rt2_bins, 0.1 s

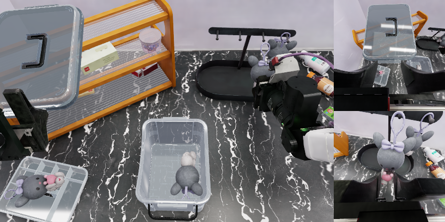R 488 -216 103, 95 18 -27, 19 -98 2, 33. L 226 268 359, 95 9 -28, 9 -100 0, 69. Camera 4 0 705, 56 7 -83, 4 -100 -6

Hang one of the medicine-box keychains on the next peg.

0 129 128 127 128 129 128 255 128 128 128 128 128 128 175
